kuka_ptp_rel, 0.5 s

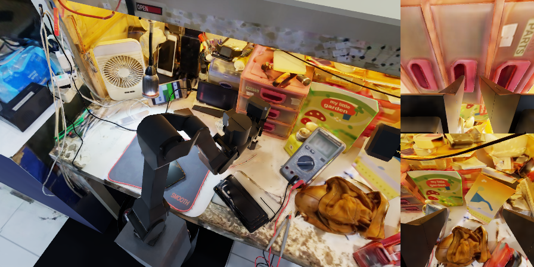R joints 1 68 74 -45 0 -1, 348 -225 280, 77 1 -63, 2 -100 1, 86. L joints -22 106 34 68 -14 -91, 441 94 120, 99 -14 -8, 8 -2 100, 23. Camera -95 4 720, 50 30 -81, 49 -87 -2

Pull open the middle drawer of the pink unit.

L: PTP_REL {A1 0.05, A2 0.63, A3 0.87, A4 -0.24, A5 0.09, A6 0.01}
L: GRIP(24.0)
